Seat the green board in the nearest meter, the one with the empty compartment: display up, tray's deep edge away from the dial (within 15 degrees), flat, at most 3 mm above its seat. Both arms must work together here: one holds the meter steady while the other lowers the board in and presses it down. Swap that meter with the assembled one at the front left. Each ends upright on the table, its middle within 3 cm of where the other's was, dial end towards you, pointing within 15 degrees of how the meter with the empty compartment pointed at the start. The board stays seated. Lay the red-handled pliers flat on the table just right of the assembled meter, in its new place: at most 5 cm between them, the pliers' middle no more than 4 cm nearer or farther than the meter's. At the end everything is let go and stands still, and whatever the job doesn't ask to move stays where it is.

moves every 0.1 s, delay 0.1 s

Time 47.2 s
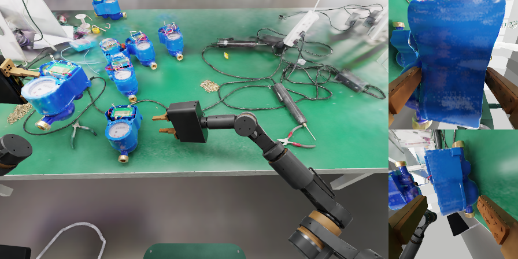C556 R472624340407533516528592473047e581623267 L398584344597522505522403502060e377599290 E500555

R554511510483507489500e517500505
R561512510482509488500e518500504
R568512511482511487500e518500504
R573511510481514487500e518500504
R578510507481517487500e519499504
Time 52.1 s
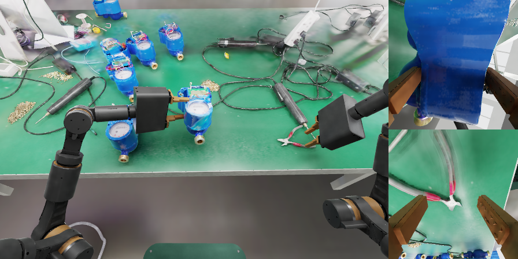C556 R594633331471595509467499405047e609621272 L496614345589528536522404519060e412632256 E500555

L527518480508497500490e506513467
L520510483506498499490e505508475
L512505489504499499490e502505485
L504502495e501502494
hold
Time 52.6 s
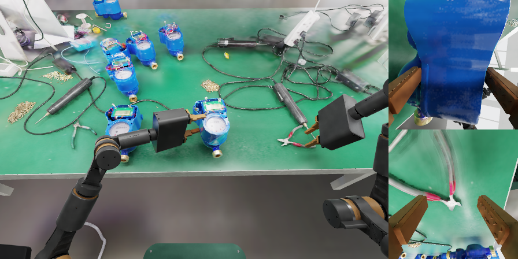C556 R594633331471595509467499405047e609621272 L505620337588524541521403510060e414637244 E500555

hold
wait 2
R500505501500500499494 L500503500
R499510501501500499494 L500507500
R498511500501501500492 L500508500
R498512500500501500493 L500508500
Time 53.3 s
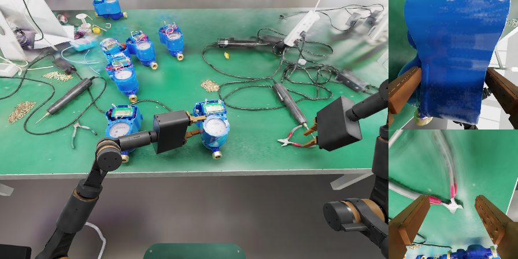C556 R593636331472595510466500406039e609623270 L505622337588523541521403510060e414638243 E500555

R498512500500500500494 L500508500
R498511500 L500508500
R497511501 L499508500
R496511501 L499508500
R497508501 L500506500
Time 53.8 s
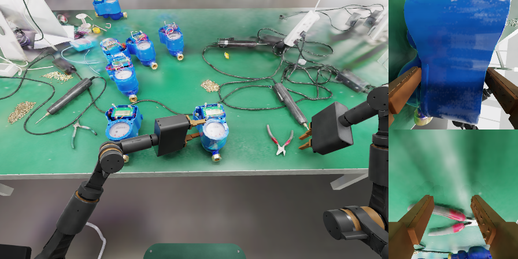C556 R592642331472595511466501406034e609625267 L505626338588523541521403510060e412638242 E500555

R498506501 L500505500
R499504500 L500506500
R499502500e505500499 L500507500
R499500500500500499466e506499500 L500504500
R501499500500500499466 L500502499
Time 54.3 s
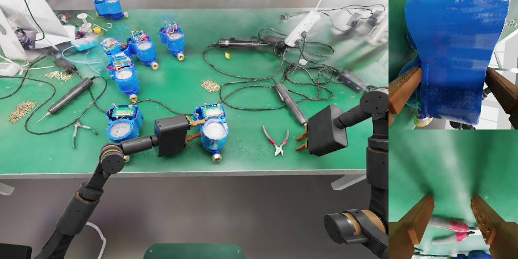C556 R592644332473596511466501406024e610626265 L505626338588521542519402510060e412638241 E500555

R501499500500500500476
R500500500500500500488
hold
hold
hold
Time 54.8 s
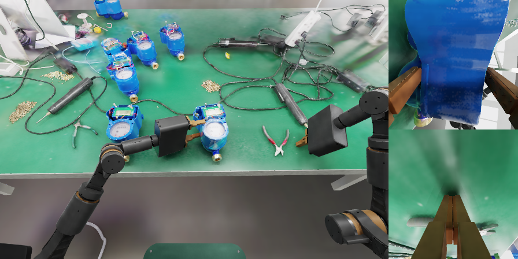C556 R592644332473596511466501406000e610626265 L506626338588521541519402510060e412638241 E500555

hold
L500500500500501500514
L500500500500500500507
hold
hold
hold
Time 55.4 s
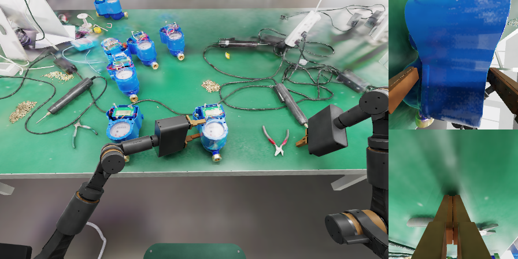C556 R592644332473596511467501406000e610626265 L505627338588522542520402509067e411638241 E500555

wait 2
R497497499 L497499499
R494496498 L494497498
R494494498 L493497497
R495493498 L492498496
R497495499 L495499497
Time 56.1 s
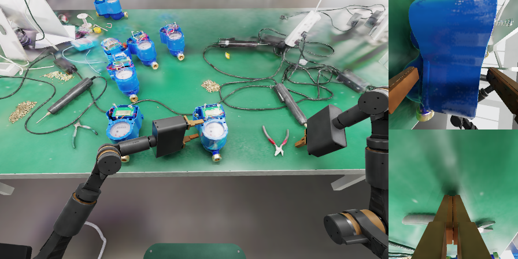C556 R590643331473596510466500406000e609626266 L503626337588521541519402509067e410639241 E500555

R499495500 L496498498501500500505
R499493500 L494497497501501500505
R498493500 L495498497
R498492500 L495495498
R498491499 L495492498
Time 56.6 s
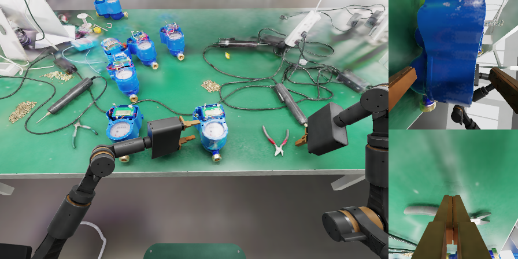C556 R589640330473596510466501406000e608625267 L500624335589521541519402508071e408639240 E500555

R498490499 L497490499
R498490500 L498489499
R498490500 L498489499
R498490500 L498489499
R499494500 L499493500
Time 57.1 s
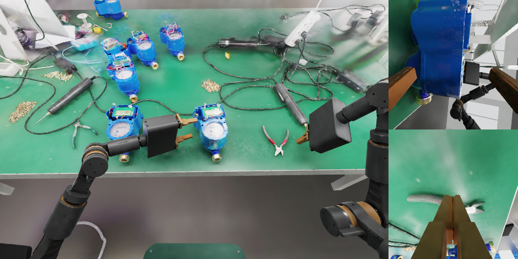C556 R588635330473596510466501406000e607623270 L498620334589522541520402509071e407639240 E500555

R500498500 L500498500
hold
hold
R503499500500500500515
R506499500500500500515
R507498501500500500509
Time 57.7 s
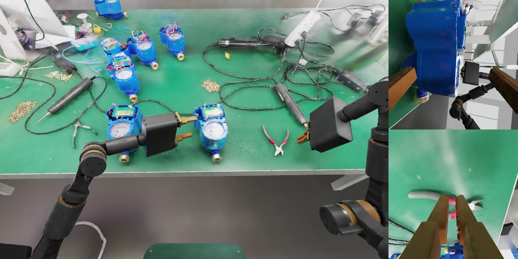C556 R588634330473596510466500406015e607623271 L498619334589521541519402509071e407639240 E500555

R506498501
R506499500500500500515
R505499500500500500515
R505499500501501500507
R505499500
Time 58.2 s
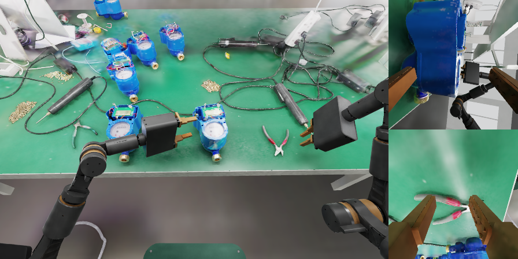C556 R591633330473596511466501406030e609622271 L498619334589521541519402509071e407639240 E500555

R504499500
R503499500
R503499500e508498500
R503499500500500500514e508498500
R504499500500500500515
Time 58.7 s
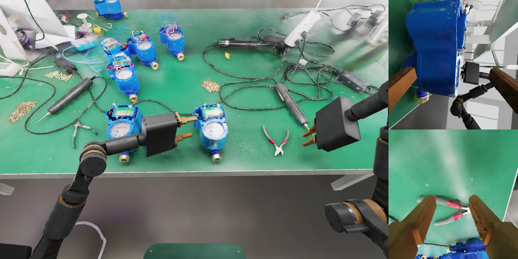C556 R592633330473596511466501406038e611622271 L498619334589521541519402509071e407639240 E500555

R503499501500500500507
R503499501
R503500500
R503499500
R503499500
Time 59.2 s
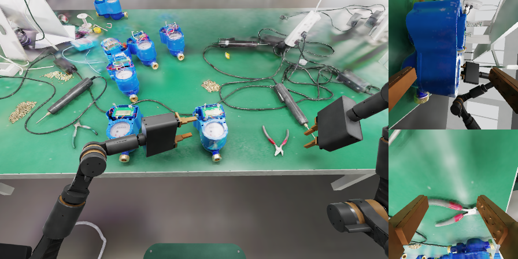C556 R594633330473596511466501406045e612622271 L498619334589521541519402509071e407639240 E500555

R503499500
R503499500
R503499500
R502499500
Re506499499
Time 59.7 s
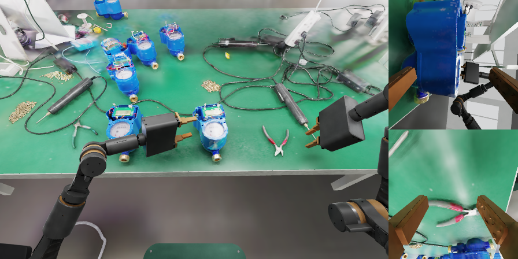C556 R595633330473596511466501406045e613622270 L498619334589521541519402509071e407639240 E500555

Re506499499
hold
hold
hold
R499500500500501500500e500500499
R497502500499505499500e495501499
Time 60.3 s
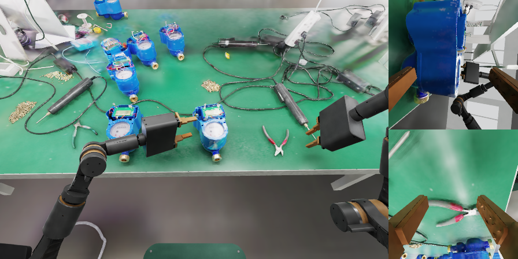C556 R595633330473596511466501406045e612622270 L498619334589521541519402509071e407639240 E500555

R493504501499510498500e489503498
R490506501499514497500e483505497
R487507500498518497500e478506496
R484506500498522498500e474506495
R482505499499524498500e471506493
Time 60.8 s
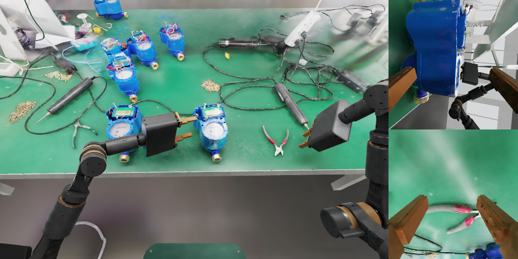C556 R590636331482597515438500422045e604624268 L498619334589521541519402509071e407639240 E500555

R481503498500526497500e469506492
R480501497501528498500e467505491
R479499495502528500500e466504489
R480497494502527500500e467503489
R482495494502527501500e468501489
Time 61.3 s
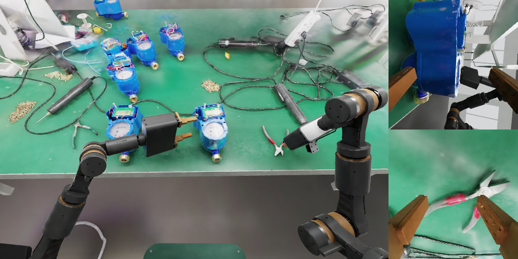C556 R581637329496597523406504466045e587627263 L498619334589521541519402509071e407639240 E500555

R483494493503526502500e470500488
R484493492504523502500e473500487
R487493492504521502500e477499489
R490494493503517502500e481498491
R492495495502512502500e486498494
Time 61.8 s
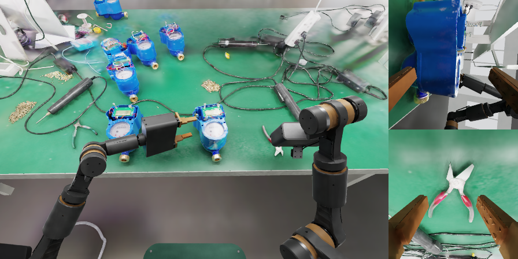C556 R574634325505596529400502509045e574627258 L498619334589521541519402509071e407639240 E500555

R495496497501507501500e492498497
R498498499e497499499
hold
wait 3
R501505501
R502510502
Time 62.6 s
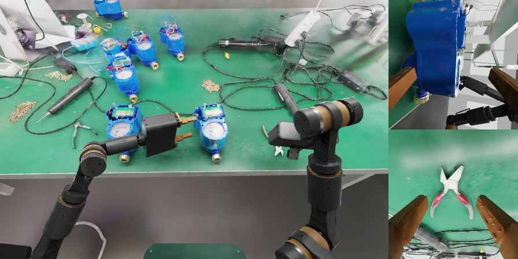C556 R572633325505595530401501515045e571627256 L498619334589521541519402509071e407639240 E500555

R502511501
R502511501501500501500
R502512502501500501495
R502512502500500500495
R501511503
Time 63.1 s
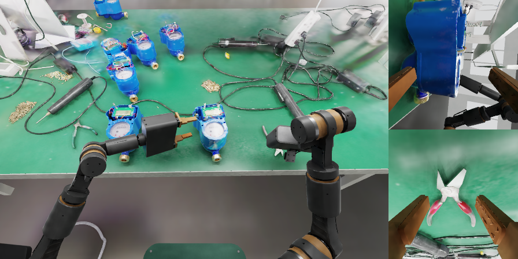C556 R573640326504595531401500514041e572629252 L498619334589521541519402509071e407639240 E500555

R501511503
R501509502
R501507502
R501504502
hold
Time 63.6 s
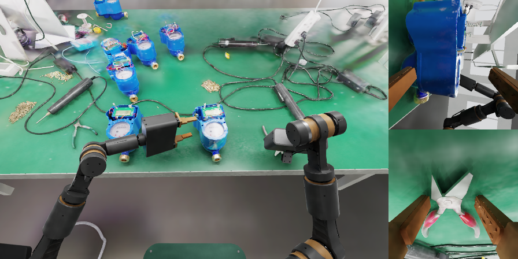C556 R573644327505595531401500514041e573630250 L498619334589521541519402509071e407639240 E500555

R500500500500501500460
R500500500500501500460
R501499500500500500469
R500500500500500500479
R500500500500500500480
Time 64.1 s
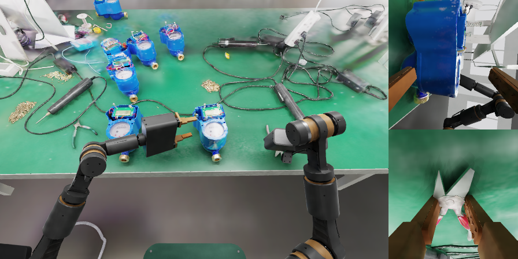C556 R573644328505595531401500515021e573630251 L498619334589521541519402509071e407639240 E500555

R500499500500500500480
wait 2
R500494500
R500489500
R500487501
R500487501
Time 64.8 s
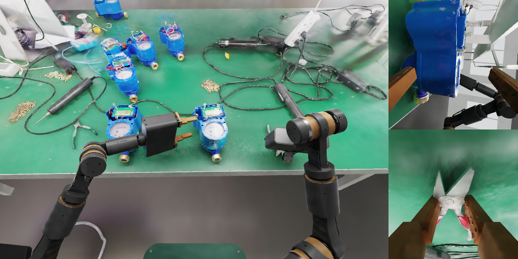C556 R574642327506595530401501515021e573629253 L498619334589521541519402509071e407639240 E500555

R500487501
R500487501
R500486500
R500486500
R500492501
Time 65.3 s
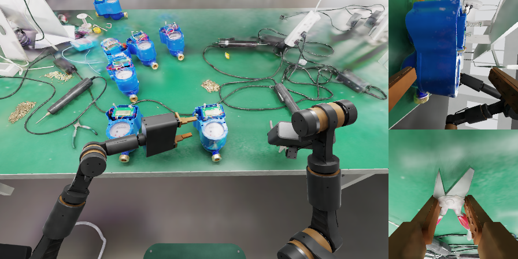C556 R574635327505595530401501516021e572627257 L498619334589521541519402509071e407639240 E500555

R500498501
hold
hold
R499499502501498500490e502500501
R496498506501493500490e506500504
R493498511501487499490e511499508
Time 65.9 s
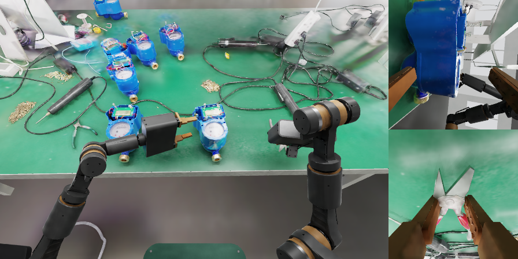C556 R572634328503595530401500511021e574627259 L498619334589521541519402509071e407639240 E500555

R491498515502481498490e517498511
R489499516502477498490e522498513
R487499515501475497490e525496515
R487500513500473497490e527495517
R488501511500472498490e528494516
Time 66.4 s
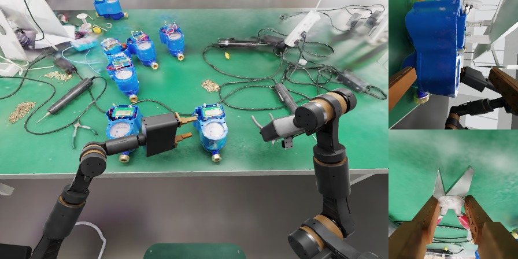C556 R564634336491595531407503464021e585625265 L498619334589521541519402509071e407639240 E500555

R489502507500473499490e529493515
R491503504499475499490e529492513
R493503501499477499490e526492512
R495502499499480500490e523492510
R497502498498484501490e520493508
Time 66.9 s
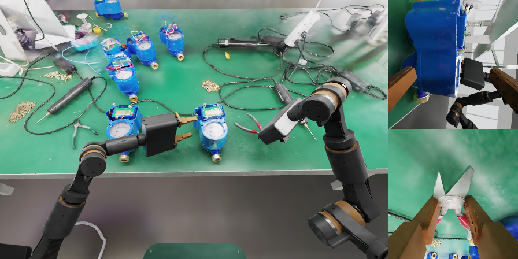C556 R558636338478595521434502425021e598621272 L498619334589521541519402509071e407639240 E500555

R499502498499488501490e515494506
R500500499500493500490e508497503
Re503498502
hold
hold
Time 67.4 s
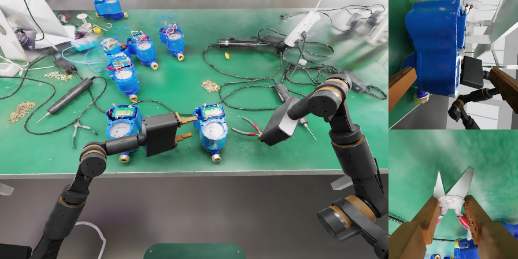C556 R558636337476595517443500418021e603620274 L498619334589521541519402509071e408639241 E500555

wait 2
R500505501 L499494500
R501510502 L499489500
R501511501 L499487500
R501511500 L499487500
R500509500 L499487500
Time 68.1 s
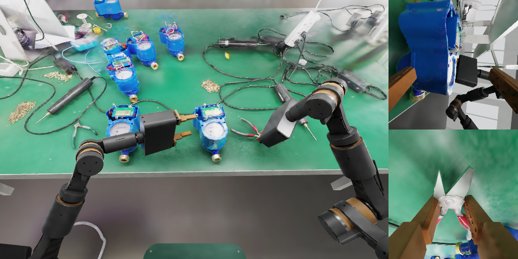C556 R557641338475595518444500417021e603621272 L497615334589522541520402509071e408639242 E500555

R500507500e494504495 L499487500
R500504500500500500519e493503496 L499487500
R499500500500500500519 L499487499
R502494499500500500514 L499487499
R503489498 L499487500
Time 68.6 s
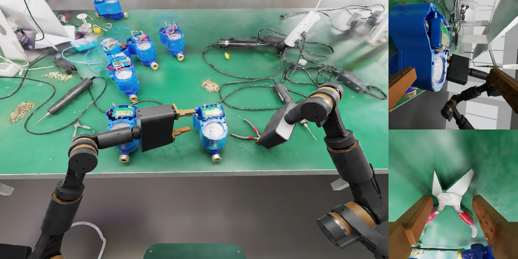C556 R559643338476596517443501418039e603622271 L497609333589522541520402509071e410638245 E500555

R503487498 L499487500
R503487498 L500487500
R502487499 L500487500
R502487500e492497504 L499487499
R502487499e491497504 L499487499
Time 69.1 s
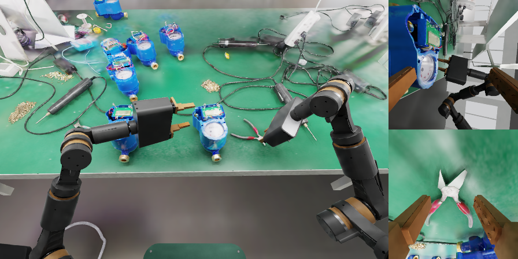C556 R560636337476596517443500418039e602620273 L496602333589522541520402509071e411636248 E500555

R500487499 L499487500
R501487499 L499487500
R501487499 L499487500
R501487500 L499487500
R501486500 L499488500
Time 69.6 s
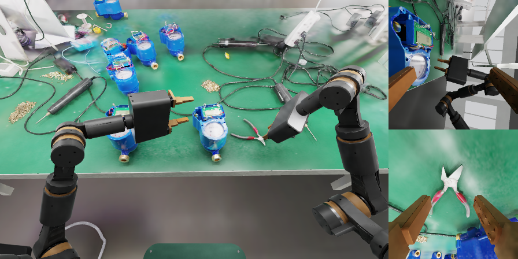C556 R561630336476596517443501418039e600618276 L496596333589522541519402509071e412635251 E500555

R501492500 L499493500
R500497500 L500497500
Re495500499
hold
hold
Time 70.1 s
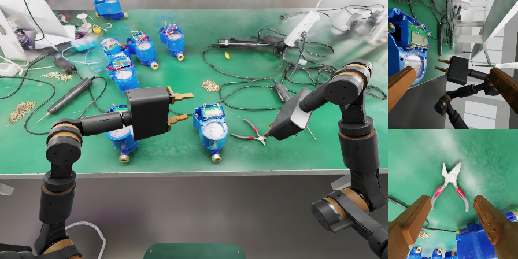C556 R561627336476595517443500418039e599617277 L496594333589521541519402509071e413634253 E500555

hold
hold
hold
hold
hold
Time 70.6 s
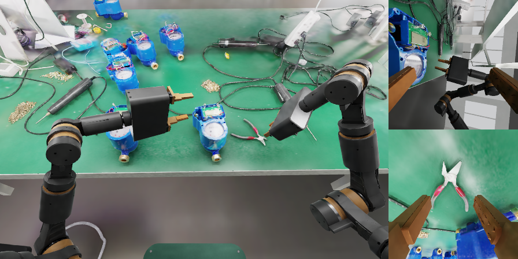C556 R561627336476595517443500418039e599617277 L496594333589521541519402509071e413634253 E500555

hold
hold
hold
hold
hold
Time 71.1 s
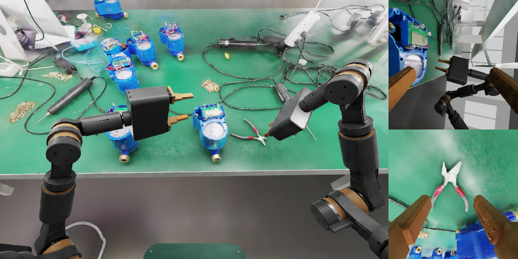C556 R561627336476595517443500418039e599617277 L496594333589521541519402509071e413634253 E500555

hold
hold
hold
hold
hold
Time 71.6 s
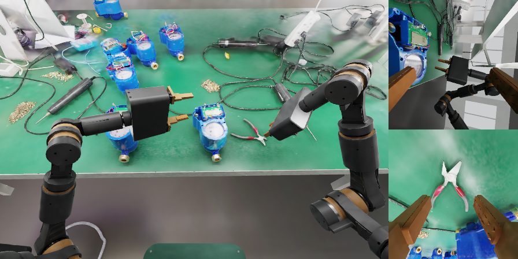C556 R561627336476595517443500418039e599617277 L496594333589521541519402509071e413634253 E500555

done
